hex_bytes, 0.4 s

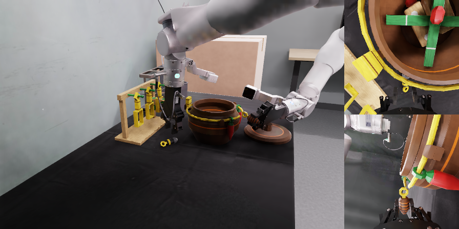R 231 273 650, -80 -4 -60, -18 96 19, 21. L -8 304 673, -7 99 11, 56 12 -82, 30. Camera 364, -1 37 93, 100 2 0

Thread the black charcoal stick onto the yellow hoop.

82E84081B800800800FFF800800800800800800917
